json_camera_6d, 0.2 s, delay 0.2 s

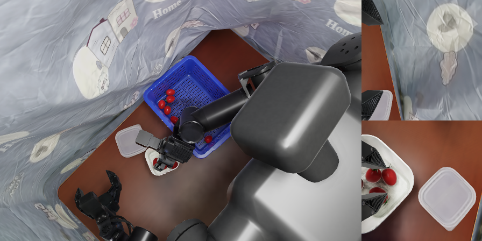R -78 153 1214, -26 26 93, 37 -86 35, 42. L -301 197 1081, -44 -54 72, 84 -53 11, 103. Camera 1273, 0 -22 -98
{"right": {"position": [-0.078, 0.153, 1.214], "rotation": [-0.892, -0.434, -0.125, 0.370, -0.861, 0.348], "gripper": 0.042}, "left": {"position": [-0.301, 0.197, 1.081], "rotation": [-0.321, -0.652, -0.687, 0.839, -0.532, 0.114], "gripper": 0.103}}

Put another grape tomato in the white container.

{"right": {"position": [-0.073, 0.142, 1.175], "rotation": [-0.884, -0.452, -0.117, 0.392, -0.855, 0.339], "gripper": 0.042}, "left": {"position": [-0.301, 0.197, 1.081], "rotation": [-0.321, -0.652, -0.687, 0.839, -0.532, 0.114], "gripper": 0.103}}
